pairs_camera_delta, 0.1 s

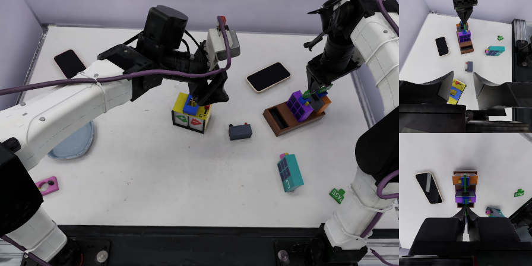R 309 -121 679, 28 30 91, 39 83 -40, 4. L 54 -108 589, 87 5 49, 18 89 -43, 55. Camera 698, 3 -44 -90

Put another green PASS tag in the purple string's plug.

R: position x=-1 y=-1 z=-2 rotation rx=+0.4 ry=-0.6 rz=-0.4 grip=-4 | L: position x=+0 y=+0 z=+0
